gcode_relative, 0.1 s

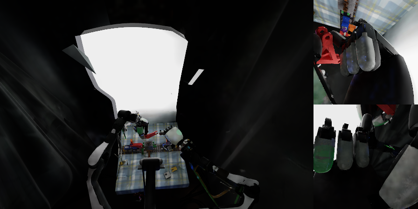R 437 -73 250, 0 87 -50, -77 -32 -55, 65, tips 51 123 67, 60 34 75, 27 85 -6, 44 78 -15, 57 75 -29. L 481 52 212, -66 -60 -45, 71 -30 -64, 14, tips 38 -92 70, 42 -55 75, 19 -77 4, 34 -75 -9, 48 -74 -22. Camera -47 -45 1183, 64 0 -77, -3 -100 -3

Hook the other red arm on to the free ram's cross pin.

T1 G91 G1 X-0.8 Y1.0 Z1.0 A0.0 B0.0 C0.0 S70.3
T2 G91 G1 X-3.4 Y-3.6 Z-0.1 A-0.2 B0.4 C-0.1 S0.0
